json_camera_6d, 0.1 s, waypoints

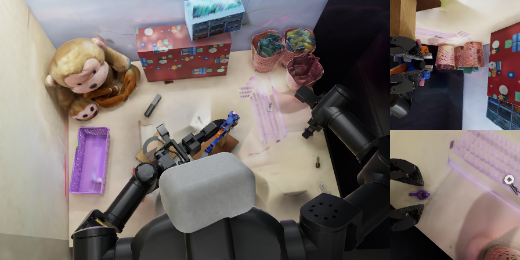R 465 8 1322, 1 36 93, 72 -65 24, 37. L 95 -25 1206, 78 -58 23, -1 -38 -93, 20. Camera 1266, -2 -35 -93
{"right": {"position": [0.465, 0.008, 1.322], "rotation": [-0.696, -0.668, 0.264, 0.718, -0.654, 0.238], "gripper": 0.037}, "left": {"position": [0.095, -0.025, 1.206], "rotation": [-0.628, -0.720, 0.295, -0.006, -0.375, -0.927], "gripper": 0.020}}

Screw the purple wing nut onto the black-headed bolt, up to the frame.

{"right": {"position": [0.465, 0.009, 1.326], "rotation": [-0.696, -0.668, 0.261, 0.717, -0.658, 0.229], "gripper": 0.000}, "left": {"position": [0.095, -0.025, 1.206], "rotation": [-0.628, -0.721, 0.294, -0.003, -0.375, -0.927], "gripper": 0.000}}
